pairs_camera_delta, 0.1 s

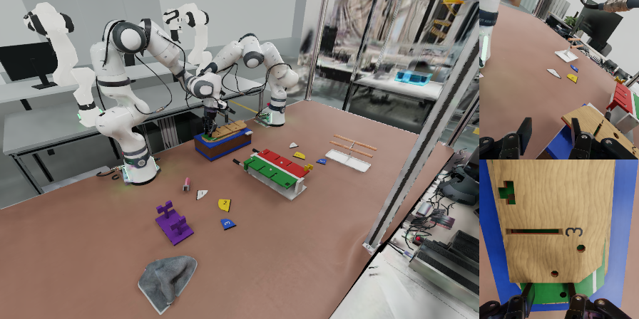R -192 -154 1337, -17 88 45, 63 45 -64, 40. L -47 -330 1537, 83 54 -16, -23 7 -97, 46. Camera 775, 0 -82 -58

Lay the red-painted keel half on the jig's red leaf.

R: position x=+0 y=+7 z=+5 rotation rx=-0.1 ry=+0.1 rz=+0.0 grip=+1 | L: grip=-1
